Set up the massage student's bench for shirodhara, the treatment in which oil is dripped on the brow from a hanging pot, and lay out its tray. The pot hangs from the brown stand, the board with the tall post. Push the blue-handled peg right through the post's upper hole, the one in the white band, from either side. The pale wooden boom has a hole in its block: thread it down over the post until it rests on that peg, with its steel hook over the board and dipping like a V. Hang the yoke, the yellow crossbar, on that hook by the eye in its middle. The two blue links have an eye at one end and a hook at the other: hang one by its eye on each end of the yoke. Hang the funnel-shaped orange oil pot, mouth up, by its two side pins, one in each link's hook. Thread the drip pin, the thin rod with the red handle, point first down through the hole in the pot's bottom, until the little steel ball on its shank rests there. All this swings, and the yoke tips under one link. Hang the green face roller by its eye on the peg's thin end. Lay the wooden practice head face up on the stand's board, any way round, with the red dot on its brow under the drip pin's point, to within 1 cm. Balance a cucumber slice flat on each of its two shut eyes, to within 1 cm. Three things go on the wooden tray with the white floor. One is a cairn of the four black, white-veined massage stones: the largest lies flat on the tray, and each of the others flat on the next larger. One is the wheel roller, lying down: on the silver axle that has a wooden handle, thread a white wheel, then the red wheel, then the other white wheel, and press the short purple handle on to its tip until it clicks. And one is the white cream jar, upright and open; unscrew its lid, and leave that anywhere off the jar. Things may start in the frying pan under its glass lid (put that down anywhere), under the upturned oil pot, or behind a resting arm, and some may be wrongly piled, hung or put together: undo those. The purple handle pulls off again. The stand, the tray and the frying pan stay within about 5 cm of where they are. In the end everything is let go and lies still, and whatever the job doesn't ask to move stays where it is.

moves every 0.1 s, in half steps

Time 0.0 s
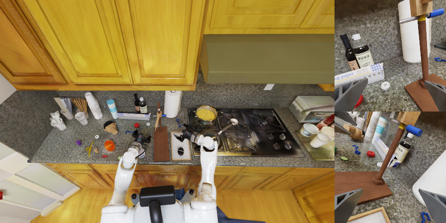C547 R520740427425527561549460578078e566751311 L460739423529521593591522466078e422759285

R492486506504496491482 L504494503506504508482
R483470515506494481482 L509486504514510515482
R473444525513488469489 L513480507522516525489
R467428533516484460500 L516476510527518531500
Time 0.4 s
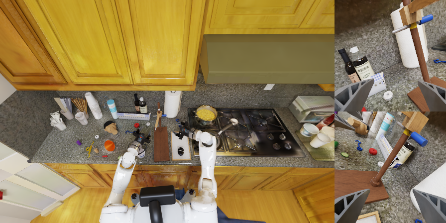C547 R515735430426536557536450578061e568745318 L462735425535513593585538463060e417756285

R465418536518484457500e534410579 L519474511530520536500
R464414539520484456500e530400577 L521474510531524538500
R471424535517486460500 L519472511534524539500
R475430531513488464500 L517470511534522539500
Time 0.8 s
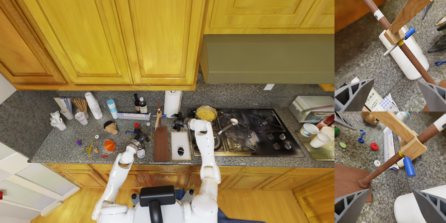C547 R509723435432549554514435575060e571730331 L466729426546503589567564463060e409752287

R479442524510492472500 L520472512533522537500
R479450520511492478500e503432532 L520470512533522537500
R484468513508494485500e512448519 L518472513534522539500
R497478511505498488500 L518470513534522539500
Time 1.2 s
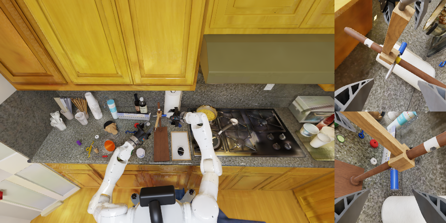C547 R504714439437556554498430571060e571717338 L471722428560496580541587473060e403745294

R501486506502498495500 L515472512531520538500
R502494504 L517470511530520536500
Re517486498 L514472511527518531500
Re521486496 L511476512524516526500
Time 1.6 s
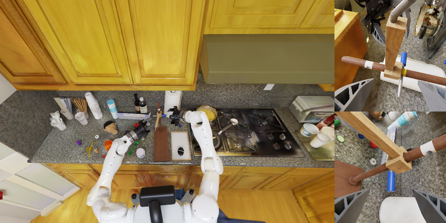C547 R504712439437557553496429571060e572714338 L475716429574497568512599492060e401738303

R506500504 L507482510520512521500
R505498502 L507484510515510517500
L509488504511508512500
L506490504508504507500
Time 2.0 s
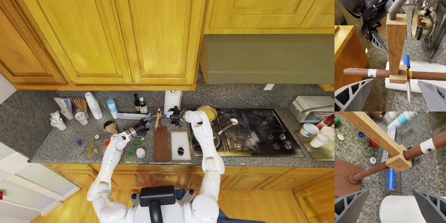C547 R505712440438557554496429571060e573713338 L476713431578498562501600502060e402735308

Re513492495 L505494502
Re513492495
R504500503
hold
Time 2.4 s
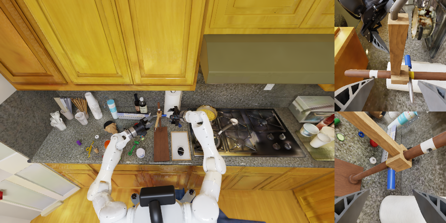C547 R505712440438557554496429571060e574712338 L477712431578498562500600503060e402734309

hold
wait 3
L514500511500500500470
L529498521500500500470
L524498517500500500482
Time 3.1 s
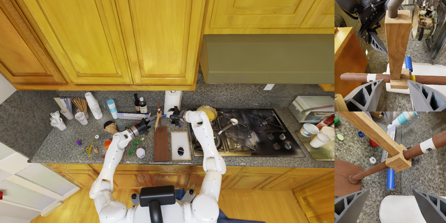C547 R505712440438557554496429571060e574712338 L480712433579498562500600503032e404734311

L517498516
L516500519
L522498516
L512500510
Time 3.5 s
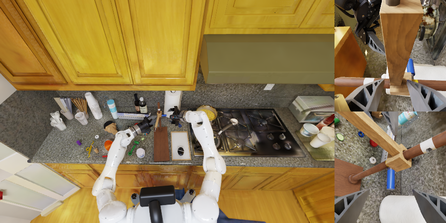C547 R505712440438557554496429571060e574712338 L484712436579498562500600503031e407734314

L508500507
L507500510
L510498511
L509500509
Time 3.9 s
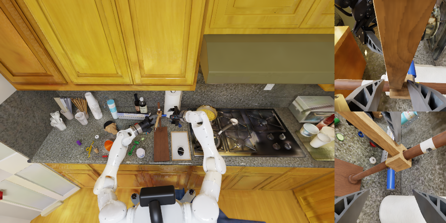C547 R505712440438557554496429571060e574712338 L486712437579498562500600503031e409734316

L509500509
L509500509
L505498506500500500469
L502500504500500500469
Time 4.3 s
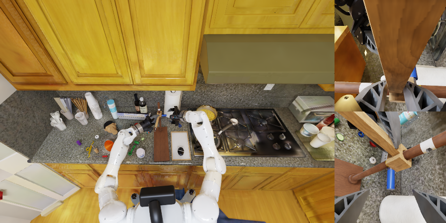C547 R505712440438557554496429571060e574712338 L487712439579498562500600503017e410733317

L498500501500498500482
L498500501500498500484
L498500501500500500484
L498500501500500500484
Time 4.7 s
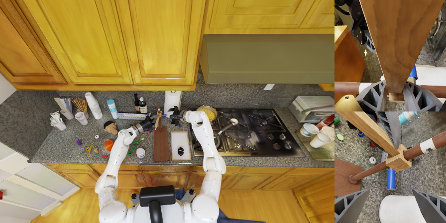C547 R505712440438557554496429571060e574712338 L487712439578498562500600503017e410733317

hold
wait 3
L500494500
L500488500500496500490
L500482500
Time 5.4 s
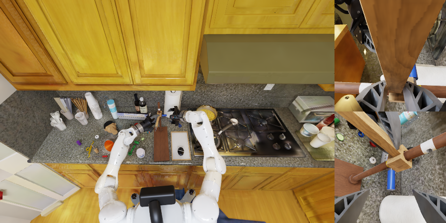C547 R505712440438557554496429571060e574712338 L488712439577499563499600502017e410733317

L499482498
L497482499500498500490
L499482498500496500490
L499478498502496499490
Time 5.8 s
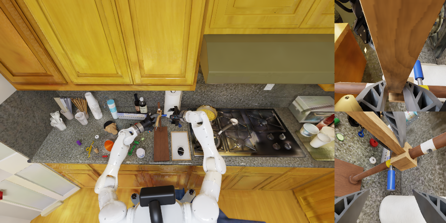C547 R505712440438557554496429571060e574712338 L488709439576499565499600502017e410733317

L499480498501496497490
L499482498
L499482498500496500490
L499480498
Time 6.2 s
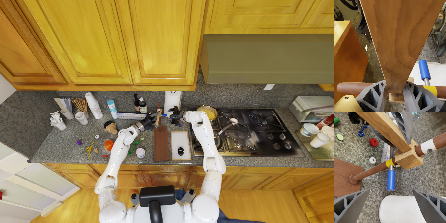C547 R505712440438557554496429571060e574712338 L488706439574499567500600502017e410733317

L499478498500496500490
L497478499
L499480498502496499490
L497484499
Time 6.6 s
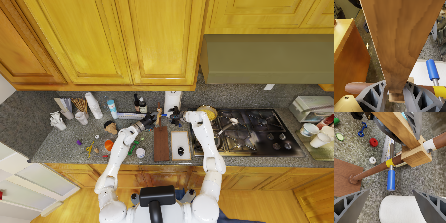C547 R505712440438557554496429571060e574712338 L488703439572499569500600502017e410733317

L499486498
L499486498500496500490
L499482498
L499480498500496500490
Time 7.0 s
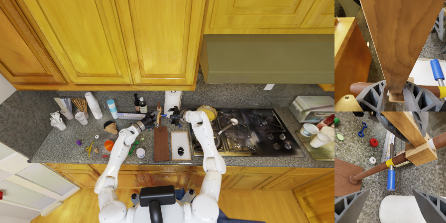C547 R505712440438557554496429571060e574712338 L488701439571499571500600502017e410733317

L499480498
L499480498
L499480498502498499490
L500478500502496499490
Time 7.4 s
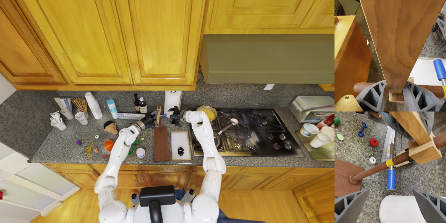C547 R505712440438557554496429571060e574712338 L488699439569500572499600501017e410733318

L500474500502496499490
L499476498500496500490
L499480498
L499482498502498499490
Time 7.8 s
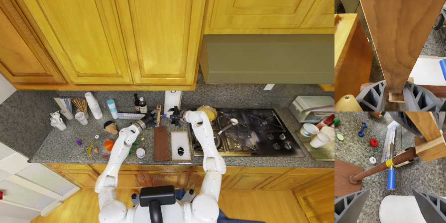C547 R505712440438557554496429571060e574712338 L488696439567500574499600501017e410732318

L500478500502496499490
L500478500
L499476498502496499490
L499480498
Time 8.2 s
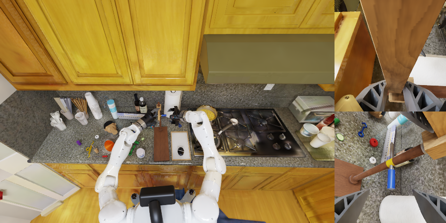C547 R505712440438557554496429571060e574712338 L489693439565500576499600501017e410732319

L499480498500496500490
L499480498
L499478498
L500478500502496499490
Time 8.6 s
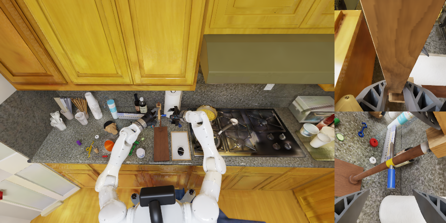C547 R505712440438557554496429571060e574712338 L489691439564500577499600500017e411731319

L500474500
L499480498
L499490498
L499494498
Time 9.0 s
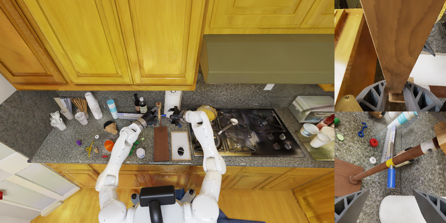C547 R505712440438557554496429571060e574712338 L489689439563500578499600500017e411731320

L499494498
L499494498
L499494498
L499494498
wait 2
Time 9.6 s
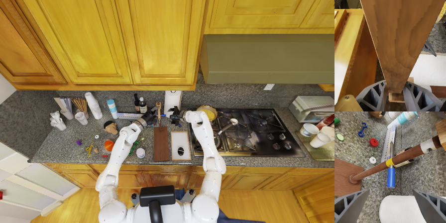C547 R505712440438557554496429571060e574712338 L489688439563500578500600501017e411731320

hold
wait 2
R488512511502500499471
R475522522502498499471
R477520516500498500483
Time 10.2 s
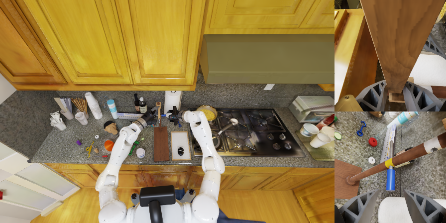C547 R502715442438557554495429570033e572712339 L489688439563500578500600501017e411731320

R480516515
R480514515
R480518513
R488510508
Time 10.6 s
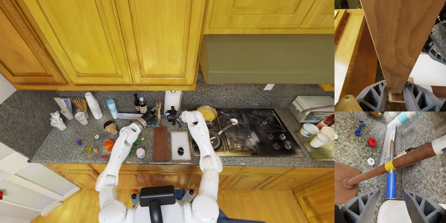C547 R499718445437557554496429570032e570712340 L489688439563500578500600501017e411731320

R492508506e499490503
R491506509e499490503
R493508508
R493506508
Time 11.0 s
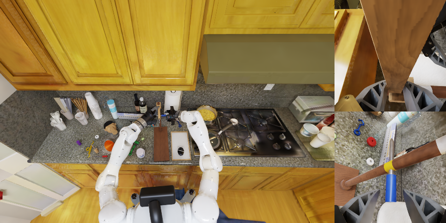C547 R497719446437557554496429570032e569711340 L489688439563500578500600501017e411731320

R488508508
R489510510
R494506505
R498502501500500500468
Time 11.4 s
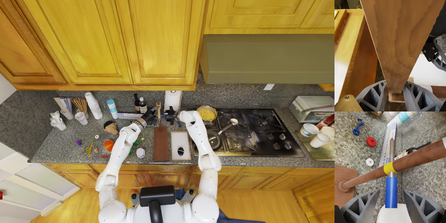C547 R496721448437557554496429570032e568711341 L489688439563500578500600501017e411731320

R500500500500500500468
R500500500500500500482
R500500500500500500488
R500500500500500500488
R500500500500500500488
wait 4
R516500501 L501500502
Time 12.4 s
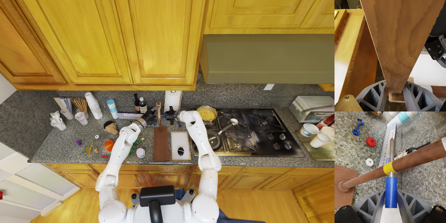C547 R496720448437556554496429570014e568711341 L489688439563500578500600501017e411731320

R532500501 L502502504
R547502503 L502502504
R549502504 L502504504
R549502504 L502506504
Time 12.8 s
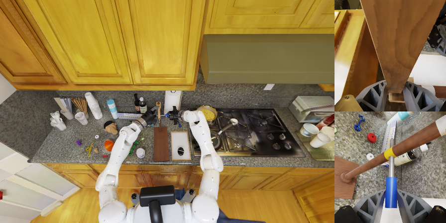C547 R503720448437556554495429570014e571710340 L489687439563499578500600502017e411730320

R549502504 L502506504
R548500502 L501506502
R549500504 L501506502
R540480504 L501506502
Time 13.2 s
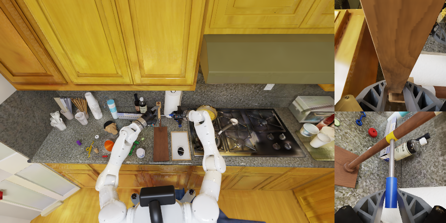C547 R512721449437557553495429570014e574709339 L489687439563499578500600501017e411730320

R532460501 L501506502
R519438502 L501506502
R513438503 L500506500
R505448502 L502506499
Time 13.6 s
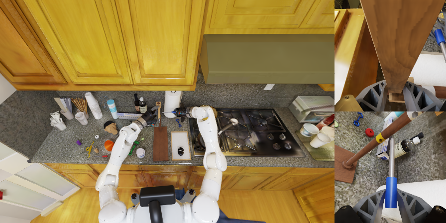C547 R516711449438557554496429570014e574704340 L489687439563499578500600501017e411730320

R497458499 L502504499
R497466499e505470502 L502504499
R497470499e507472501 L502504499
R505476502 L502504499
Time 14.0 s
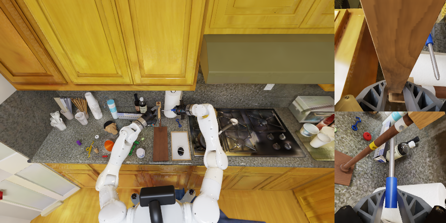C547 R515705449437557553495429570014e574699341 L489687439563499578500600501017e411730320

R503480501 L502504499
R500484500 L502504499
R497484499 L500504500
R496484497
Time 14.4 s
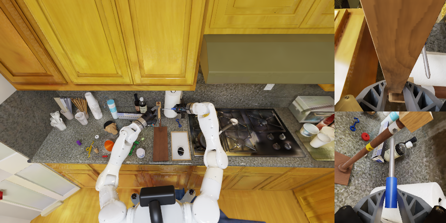C547 R516702449437556554496429570014e574697341 L489687439563499578500600501017e411730320

R496486497
R497492499e505486497
Re505488497
R505500502
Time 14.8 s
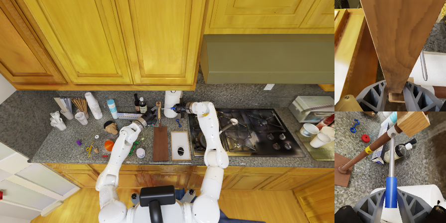C547 R515701449437557553495429570014e574695341 L489687439563499578500600501017e411730320

R505498502
hold
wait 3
R499498498499502498490
R495498496501504497490
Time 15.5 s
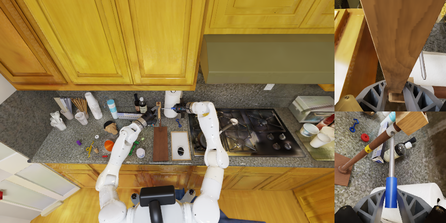C547 R515700449438557554496429570014e574695341 L489688439563499578500600501017e411730320

R490496494502502495490
R490500494502502495490
R489502497
R487500497
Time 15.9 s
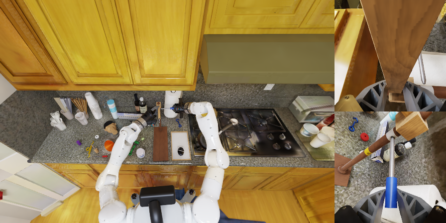C547 R513700448440558555496429570014e575695340 L489688439563499578500600501017e411730320

R488504499e504492498
R484502499e504490498
R487498500
R486498498
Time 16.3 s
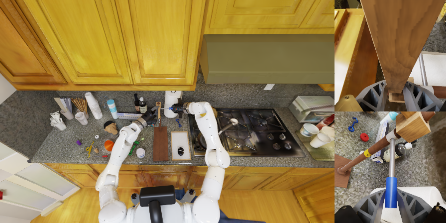C547 R511700448440558556496429570014e575694340 L489688439563499578500600501017e411730320

R481500498
R480500497
R480500497
R486500498
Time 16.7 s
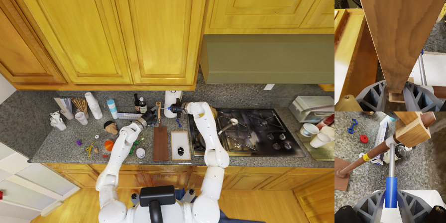C547 R508700448440558556496429570014e574694341 L489688439563499578500600501017e411730320

R484502499
R481502498
R479500498
R481500498
